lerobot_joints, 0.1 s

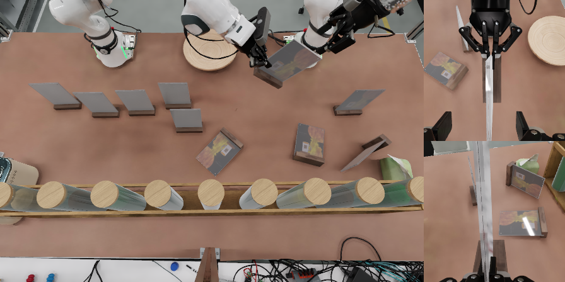R joints 37 21 31 -101 2 163 -19, 322 216 369, 14 69 -71, 98 -19 0, 7. L joints -23 -33 9 -123 -23 93 87, 348 340 502, -9 -47 -88, -98 19 0, 75. Camera 874 19 1046, -35 0 -94, -1 100 0
{"right_j1.pos": 37.1, "right_j2.pos": 21.4, "right_j3.pos": 30.8, "right_j4.pos": -100.6, "right_j5.pos": 2.4, "right_j6.pos": 162.7, "right_j7.pos": -18.7, "right_grip.pos": 8, "left_j1.pos": -23.0, "left_j2.pos": -33.2, "left_j3.pos": 8.9, "left_j4.pos": -123.3, "left_j5.pos": -22.9, "left_j6.pos": 92.8, "left_j7.pos": 86.7, "left_grip.pos": 84}

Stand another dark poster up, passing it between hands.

{"right_j1.pos": 36.9, "right_j2.pos": 21.5, "right_j3.pos": 31.0, "right_j4.pos": -100.4, "right_j5.pos": 2.6, "right_j6.pos": 162.7, "right_j7.pos": -19.0, "right_grip.pos": 0, "left_j1.pos": -23.0, "left_j2.pos": -33.4, "left_j3.pos": 8.7, "left_j4.pos": -123.9, "left_j5.pos": -23.0, "left_j6.pos": 93.3, "left_j7.pos": 86.7, "left_grip.pos": 83}
